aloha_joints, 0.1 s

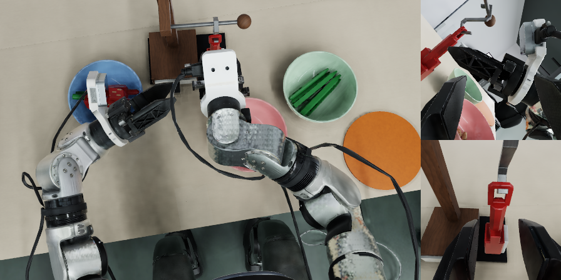R joints -63 -14 32 2 70 39 -71, 409 -15 132, 91 -3 -42, -2 -100 2, 35. L joints -43 36 0 25 -72 53 -55, 348 68 162, 35 -91 24, -62 -3 79, 60. Camera 146 27 816, 19 -2 -98, -12 -99 0
[-0.749, 0.626, -0.005, 0.432, -1.256, 0.917, -0.963, 0.73, -1.104, -0.239, 0.566, 0.038, 1.228, 0.681, -1.238, 0.43]

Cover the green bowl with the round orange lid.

[-0.749, 0.626, -0.005, 0.432, -1.256, 0.917, -0.963, 0.73, -1.096, -0.241, 0.548, -0.023, 1.273, 0.713, -1.302, 0.44]
